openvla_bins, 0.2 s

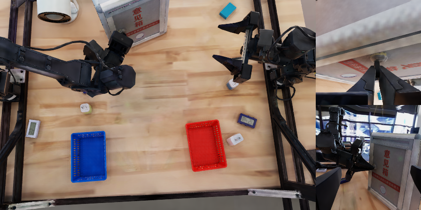R 167 -169 667, -98 -20 -7, 19 -97 13, 80. L -107 -208 769, 28 -85 45, 39 -33 -86, 4. Camera 848, 0 -21 -98

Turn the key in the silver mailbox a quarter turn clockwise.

128 128 128 128 128 128 255 128 128 128 117 102 134 0
